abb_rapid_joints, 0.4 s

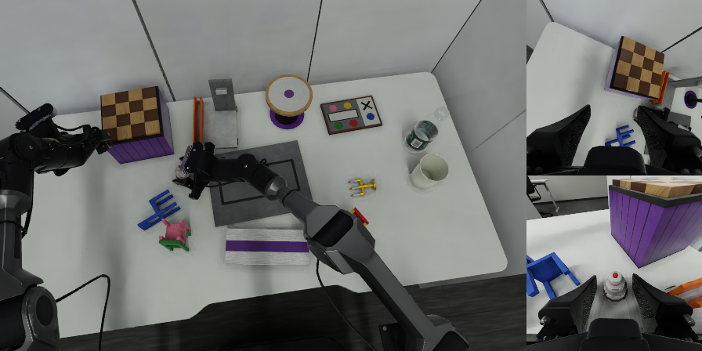R joints 37 160 -130 72 30 -88, 475 185 23, 28 82 -49, 94 -33 0, 57. L joints 9 109 -94 -14 53 -3, 478 348 178, 45 -12 -88, 27 -93 26, 78. Camera 109 12 860, 36 -4 -93, -12 -99 0
T_ROB_R: MoveAbsJ [36.5,159.8,-130.2,71.8,30.3,-87.9], vmax, fine, tool0;
T_ROB_R: g_MoveTo 57.2;
T_ROB_L: MoveAbsJ [9.4,109.2,-94.0,-13.6,53.5,-3.1], vmax, fine, tool0;
T_ROB_L: g_MoveTo 77.5;

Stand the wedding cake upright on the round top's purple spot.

T_ROB_R: MoveAbsJ [36.5,159.9,-130.3,71.4,30.2,-87.7], vmax, fine, tool0;
T_ROB_R: g_MoveTo 46.3;
T_ROB_L: g_MoveTo 78.4;
